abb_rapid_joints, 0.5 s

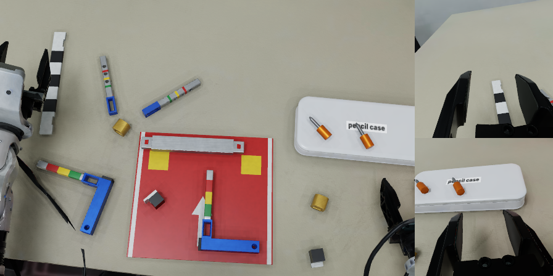R joints -4 -33 -21 4 28 20 34, 326 -253 49, 91 30 -30, 27 -95 -13, 43. L joints -16 24 13 9 -10 4 -5, 379 301 104, 99 15 -6, 13 -96 -24, 49. Camera 99 -29 689, 34 8 -94, 23 -97 0
T_ROB_R: MoveAbsJ [-4.2,-33.1,-20.5,4.4,27.5,20.1,34.1], vmax, fine, tool0;
T_ROB_R: g_MoveTo 43.2;
T_ROB_L: MoveAbsJ [-16.0,24.4,12.6,8.9,-9.7,4.0,-5.5], vmax, fine, tool0;
T_ROB_L: g_MoveTo 49.3;

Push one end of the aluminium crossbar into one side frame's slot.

T_ROB_R: MoveAbsJ [0.2,-41.8,-12.9,-7.1,24.2,24.3,42.1], vmax, fine, tool0;
T_ROB_R: g_MoveTo 41.8;
T_ROB_L: MoveAbsJ [-13.0,32.5,6.9,-0.9,-13.1,15.1,-19.3], vmax, fine, tool0;
T_ROB_L: g_MoveTo 48.3;
